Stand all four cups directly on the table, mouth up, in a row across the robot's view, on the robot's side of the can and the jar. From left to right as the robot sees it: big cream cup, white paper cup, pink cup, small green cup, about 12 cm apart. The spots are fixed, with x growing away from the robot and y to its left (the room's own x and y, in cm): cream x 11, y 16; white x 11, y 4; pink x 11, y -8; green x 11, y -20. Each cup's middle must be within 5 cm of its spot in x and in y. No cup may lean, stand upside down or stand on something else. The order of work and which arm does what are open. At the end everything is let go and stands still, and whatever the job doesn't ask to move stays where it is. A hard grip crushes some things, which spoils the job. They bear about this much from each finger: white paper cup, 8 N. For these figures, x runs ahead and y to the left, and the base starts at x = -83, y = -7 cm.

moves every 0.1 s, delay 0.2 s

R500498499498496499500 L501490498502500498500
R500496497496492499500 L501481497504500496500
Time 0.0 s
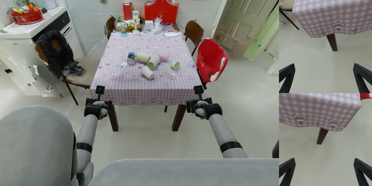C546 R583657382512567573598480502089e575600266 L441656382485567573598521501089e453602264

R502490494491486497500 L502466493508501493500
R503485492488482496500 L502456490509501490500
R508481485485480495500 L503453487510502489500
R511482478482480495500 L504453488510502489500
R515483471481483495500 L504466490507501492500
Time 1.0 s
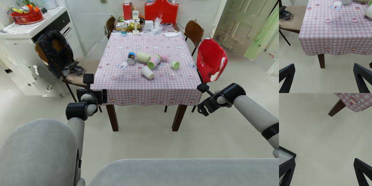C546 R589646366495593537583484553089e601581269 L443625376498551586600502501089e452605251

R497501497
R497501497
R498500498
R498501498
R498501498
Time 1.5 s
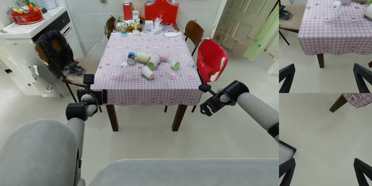C546 R590645365496594535583484554089e603578269 L443625376499551586600502500089e452605251

R498500499
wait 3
B505499503
B510498505
B515498507
B518497508
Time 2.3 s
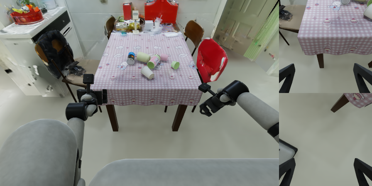C546 R589645365495594534583485554089e603578271 L443625376499550586600501501089e452605252

B519496508
B519496508
B519496508
B519496509
B519496509
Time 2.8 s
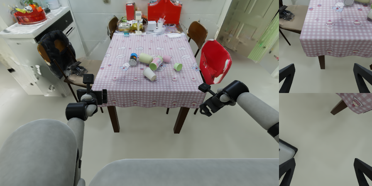C546 R593647366494594534582485555089e607580271 L446627377498550586600501501089e456607252

B519496509
B519496508
B519496508
B519496508
B519496508
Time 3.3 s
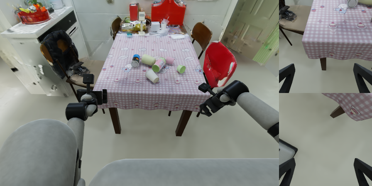C546 R588648366495594534583485554089e602580271 L442628377499550586600501501089e451608252

B519496509
B519496509
B519496509
B519496508
B519495508
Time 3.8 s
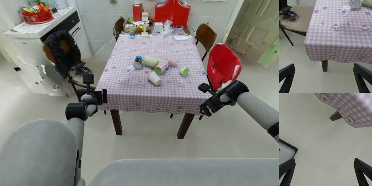C546 R591648365494594534583485554089e606580270 L445628376499550586600501501089e454607251

B519495508
B519495508
B519496508
B519496509
B519496509
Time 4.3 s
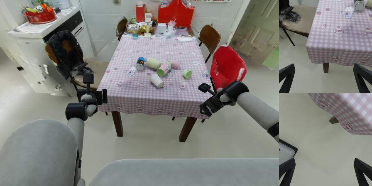C546 R594649367495594534583485554089e608581272 L448629378499550586600501500089e457608253

B519496509
B519496509
B519496508
B519496508
B519496508
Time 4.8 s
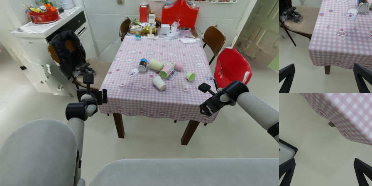C545 R592650371495594534583485554089e606583276 L446630382499550586600501501089e455610257

B519496508
B519496508
B519496508
B519495509
B519495509
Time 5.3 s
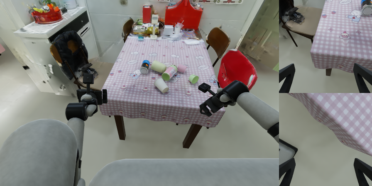C545 R589647369494594534582485555089e604580274 L443627379498550586600501501089e453607254

B519495509
B519496508
B519496508
B519496508
B519496509
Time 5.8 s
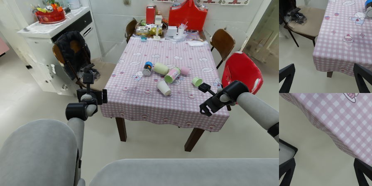C545 R592648369494594534582485555089e607581274 L445628379498550586600501502089e456608254

B519496509
B519496509
B519496508
B519496508
B519496508
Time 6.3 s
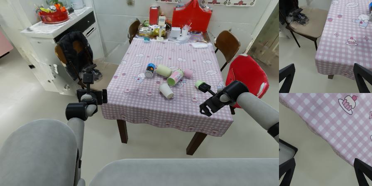C546 R589648367494594534582485555089e604581272 L443629376498550586600501502089e453608252

B519496508
B519496508
B519496508
B519496509
B519496509
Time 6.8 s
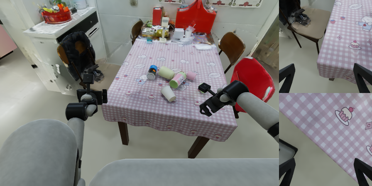C546 R591648366494594534582485555089e606581271 L445628376498550586600501501089e455608251

B519496509
B519497508
B519497508
B519497508
B519497508
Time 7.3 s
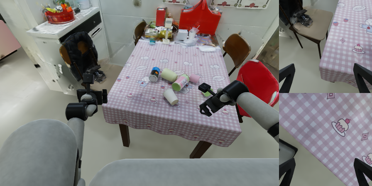C546 R590649366495594534583485554089e604581271 L444629377499550586600501500089e453609252

B519497508
B519497509
B519497509
B519497509
B519498508
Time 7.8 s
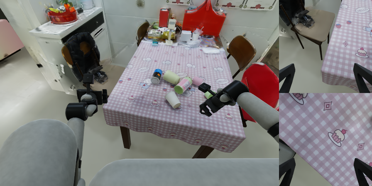C545 R593642370494594534582485555089e608574275 L447622381499550586600501501089e456602256

B519498508
B519498508
B519497508
B519497509
B520497509
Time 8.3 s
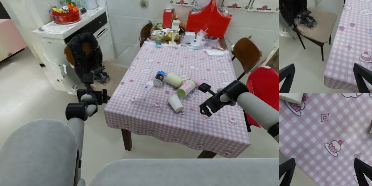C546 R591648364494594534582485555089e605581269 L445628375499550586600501501089e454608250

B520497508
B520498508
B519498508
B519498508
B519497509
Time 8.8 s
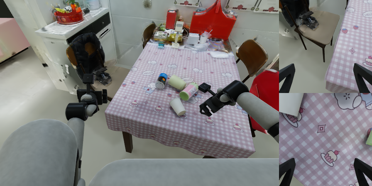C546 R592647366494594534582485555089e607579271 L446627376498550586600501501089e456607252

B519497509
B519497509
B519497508
B519497508
B519497508
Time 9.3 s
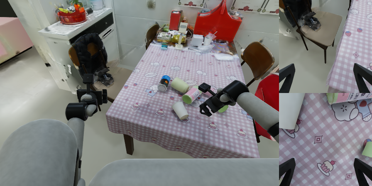C546 R590647366494594534582485555089e605580270 L444627376498550586600501501089e454607251

B520497508
B520498508
B520498508
B520498509
B519497509
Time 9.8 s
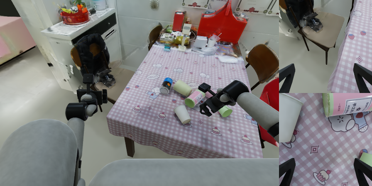C545 R588647367495594534583485554089e602579272 L442627378499550586600501501089e451607253

B519497509
B519497508
B519497508
B519497508
B519497508
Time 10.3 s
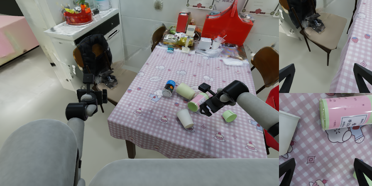C545 R590645367494594534582485555089e604577272 L443625377498550586600501501089e453605253

B519497509
B520497508
B520498509
B520498509
B520498508
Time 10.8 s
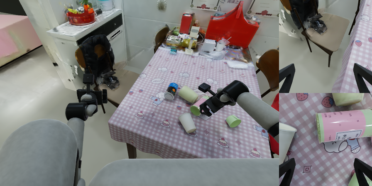C546 R589647364495594534583485554089e603579269 L443627375499550586600501500089e451607250

B519497508
B519497508
B519497509
B519497509
B519497509
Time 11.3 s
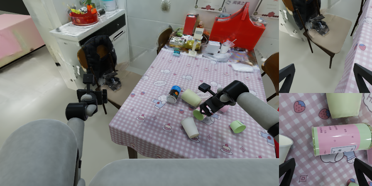C546 R591650369494594534582485555089e606583274 L445630380498550586600501501089e454610255

B519497508
B519497508
B520497508
B520497508
B520497509
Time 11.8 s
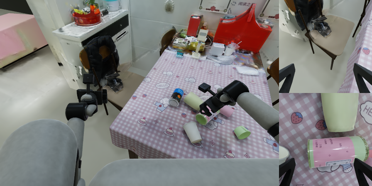C546 R589649367494594534582485555089e604581272 L443629376498550586600501502089e453609252

B519497509
B519497509
B519497508
B519497508
B520497508
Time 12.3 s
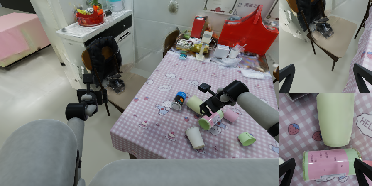C546 R591649367494594534582485555089e606581272 L444629376498550586600501502089e455609251

B520497509
B520497509
B519497508
B519498508
B519498508
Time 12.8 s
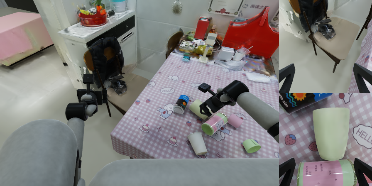C546 R591649367494594534582485555089e606581271 L445629376498550586600501502089e455609251

B519498508
B519497508
B519497509
B514497506
B510499503
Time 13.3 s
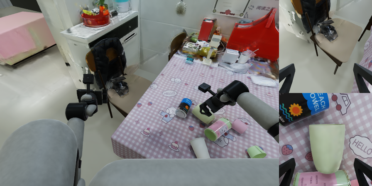C546 R590650366494594534582485555089e605582270 L444630375498550586600501501089e454610250

B505500501
hold
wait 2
R501504500496500499500
R502507500492500498500
R505511502486500497500
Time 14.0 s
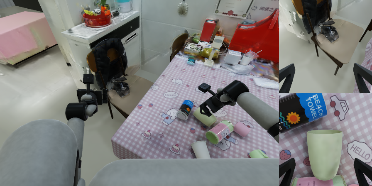C546 R589644365495595532583486555089e601574273 L443623377499550586600501500089e451603253

R505511506483500496500
R504511509484500496500
R501512511486500496500
R499517508491500498500
R494520507496499499500
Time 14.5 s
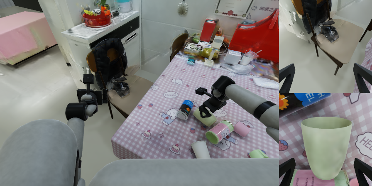C546 R593653364501600503583497556089e594568287 L443623377499550586600501500089e451603253

R494520504
R496519501
R498513502
R499510500
R498506500500500500495
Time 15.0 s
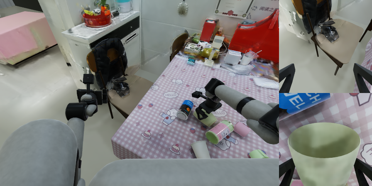C546 R592662366502600499583499556089e585568295 L443623377499550586600501500089e451603253

R500503501500500500495
R501501502500499499492
R501500502500499499492
R499500502501499500492
R498499502501499500492
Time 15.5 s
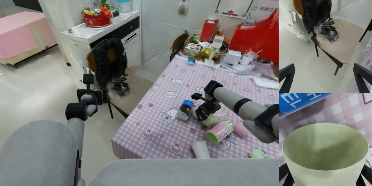C546 R592664365502600498583499556078e584569295 L443623377499550586600501500089e451603253

R500499501500500500492
R501500500500500500495
R501501499500500500495
R501497501500500500506
R501495502
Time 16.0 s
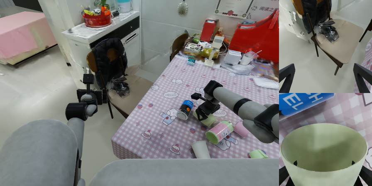C546 R591664366502600499582499557074e584569295 L443623377499550586600501500089e451603253

R502490504
R502485507
R504479507503500501500
R506476506504501503500
R508474503508501505500
R510473500511502507500
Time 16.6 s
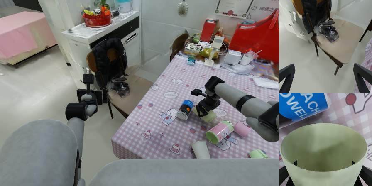C546 R590655370499600503581499558074e588567293 L443623377499550586600501500089e451603252

R511473499513502508500
R512477496512502508500
R508485494510501506500
R504490495507500505500
R503497495503500502500
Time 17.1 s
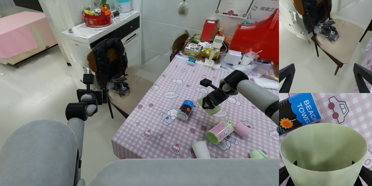C546 R593642372485596525583499556074e601567281 L443623377499550586600501500089e451603253

R503500498
hold
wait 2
R492497497503498501500
R482494493506495502500
R466492486511491505500
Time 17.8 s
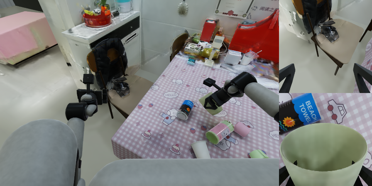C546 R592640371482594529582498557074e605569275 L443623377499550586600501500089e451603252

R457492481514490506500
R448495476517490509500
R443497473518491511500
R443501472518494513500
R442503473519496516500
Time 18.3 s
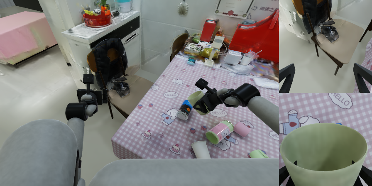C546 R569633365465579550572489568074e607576259 L443623377499550586600501500089e451603252

R445507475518500518500
R445508477518503519500
R446511479517506519500
R447515480516507520500
R455523483514509519500
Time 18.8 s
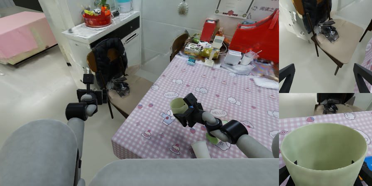C546 R540634354446543572575487565074e596590241 L443623377499550586600501500089e451603252

R457524485513510519500
R466526489509509515500
R474527492506507512500
R486525498504504507500
R492521501502502503500
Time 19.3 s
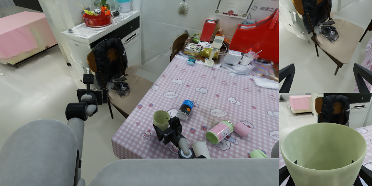C546 R522648346449512585585498552074e575602233 L443623377499550586600501500089e451603252

R496513503
R497508504
R498505504
R498504503
R498502502
